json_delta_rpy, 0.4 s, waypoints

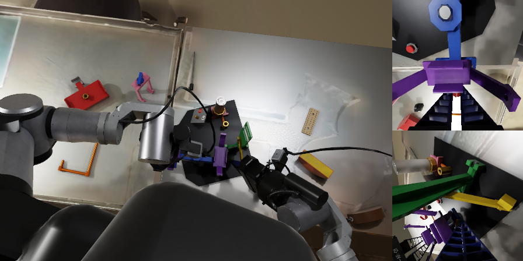R 297 -62 88, 36 61 -71, -37 -61 -70, 0. L 244 145 93, -1 1 -100, -97 -23 0, 14. Camera 140 -1 973, 23 9 -97, 35 -94 0

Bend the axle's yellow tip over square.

{"right": {"position": {"x": 2.6, "y": 3.7, "z": 0.6}, "rotation": {"roll": 0.2, "pitch": -0.3, "yaw": 0.0}}, "left": {"position": {"x": 1.2, "y": -1.9, "z": 1.0}, "rotation": {"roll": -0.4, "pitch": -0.2, "yaw": 0.0}, "grip": 0.00}}
